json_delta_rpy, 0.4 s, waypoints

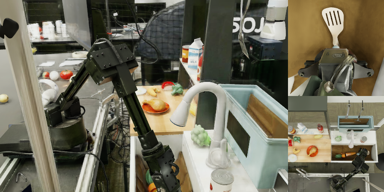R 252 -219 28, 1 0 -100, -100 -9 -1, 32. Camera 196 -604 549, 3 92 -40, 100 -4 -2

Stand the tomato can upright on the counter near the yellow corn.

{"arm": {"position": {"x": -2.5, "y": 1.8, "z": 26.2}, "rotation": {"roll": 0.8, "pitch": 0.7, "yaw": 4.0}, "grip": 0.66}}
